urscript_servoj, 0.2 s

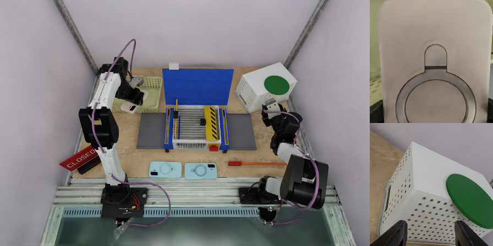R joints -18 72 23 38 -23 -36, 374 -351 172, 98 10 -19, 19 -84 51, 38. L joints 0 116 108 -73 7 24, 425 285 141, 16 -12 -98, -41 -91 4, 75. Camera -166 25 949, 50 1 -87, 0 -100 -1
servoj([-0.3057, 1.2622, 0.3949, 0.6688, -0.3955, -0.6216]) # right
rq_move(144) # right
servoj([-0.0050, 2.0185, 1.8901, -1.2803, 0.1248, 0.4102]) # left
rq_move(38) # left

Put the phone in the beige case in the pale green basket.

servoj([-0.3602, 1.3452, 0.4021, 0.7488, -0.4711, -0.8071]) # right
servoj([0.0168, 2.1703, 2.1496, -1.3262, 0.0921, 0.2795]) # left
rq_move(70) # left
